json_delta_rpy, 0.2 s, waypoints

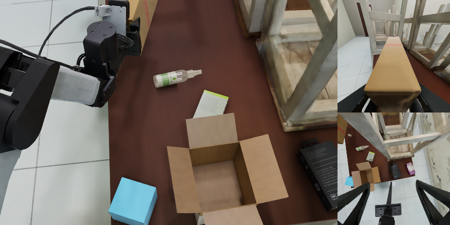R 278 -360 496, 48 0 -88, -1 -100 0, 98. L 620 115 236, 97 -19 -16, -18 -98 7, 46. Camera 0 -4 850, 51 2 -86, 1 -100 -1

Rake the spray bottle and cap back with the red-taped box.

{"right": {"position": {"x": -0.1, "y": 0.2, "z": 0.1}}, "left": {"position": {"x": 30.0, "y": 10.3, "z": -41.7}, "rotation": {"roll": 3.0, "pitch": 3.1, "yaw": -1.3}, "grip": 0.00}}
